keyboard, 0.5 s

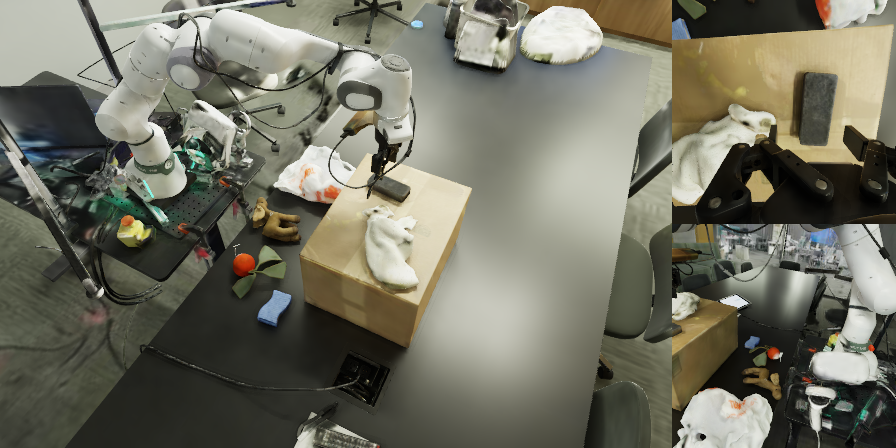R 145 964 957, 2 100 -1, 52 0 86, 78. Camera 1341, 0 79 62, 100 0 0

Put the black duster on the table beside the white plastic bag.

> d6 f6 w1
